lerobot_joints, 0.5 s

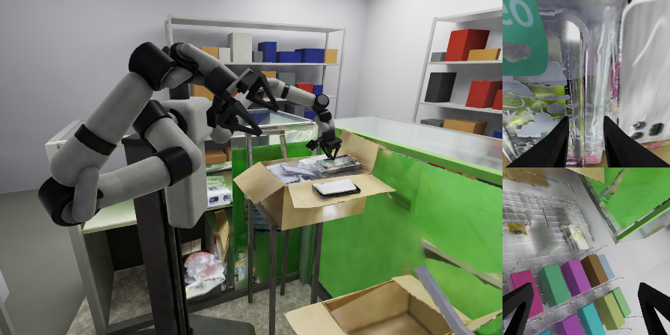R joints 41 75 125 -137 31 -38 -91, 325 -248 400, 79 3 -62, 28 88 40, 89. L joints 41 144 44 -82 -10 -51 -38, 550 427 117, 20 18 -96, -48 87 6, 29. Torso joints 720. Base. Camera 391 -791 492, -16 92 -34, 98 17 0
{"right_j1.pos": 40.8, "right_j2.pos": 75.4, "right_j3.pos": 125.3, "right_j4.pos": -136.9, "right_j5.pos": 30.6, "right_j6.pos": -38.1, "right_j7.pos": -90.8, "right_grip.pos": 99, "left_j1.pos": 41.5, "left_j2.pos": 143.8, "left_j3.pos": 44.1, "left_j4.pos": -81.9, "left_j5.pos": -9.6, "left_j6.pos": -50.6, "left_j7.pos": -38.1, "left_grip.pos": 32, "t1.pos": 720.0, "forward.pos": 0.0, "left.pos": 0.0, "turn_left.pos": 0.0}

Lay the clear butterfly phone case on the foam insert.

{"right_j1.pos": 40.8, "right_j2.pos": 75.4, "right_j3.pos": 125.3, "right_j4.pos": -136.9, "right_j5.pos": 30.6, "right_j6.pos": -38.1, "right_j7.pos": -90.8, "right_grip.pos": 99, "left_j1.pos": 41.1, "left_j2.pos": 144.0, "left_j3.pos": 43.4, "left_j4.pos": -82.7, "left_j5.pos": -9.8, "left_j6.pos": -49.5, "left_j7.pos": -36.8, "left_grip.pos": 1, "t1.pos": 720.0, "forward.pos": -0.1, "left.pos": -0.1, "turn_left.pos": 0.0}
